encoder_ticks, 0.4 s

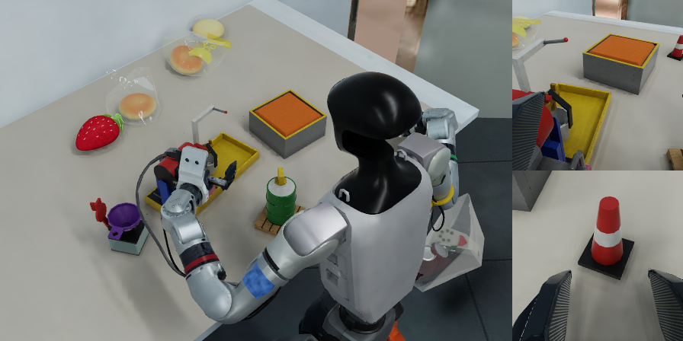R joints -3 -27 -54 -6 -6 36 71, 249 -367 49, 87 14 -48, 15 -99 -2, 46. L joints -23 49 -1 -10 -49 22 -48, 319 97 174, 42 -90 -8, -91 -42 2, 81. Camera -424 649 1089, 52 -47 -72, -67 -74 0
2012,1739,1430,1984,1978,2460,2855,46,1789,2610,2041,1937,1485,2294,1502,81

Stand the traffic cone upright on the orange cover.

1961,1726,1472,2035,1964,2451,2822,46,1789,2610,2041,1937,1485,2294,1502,83
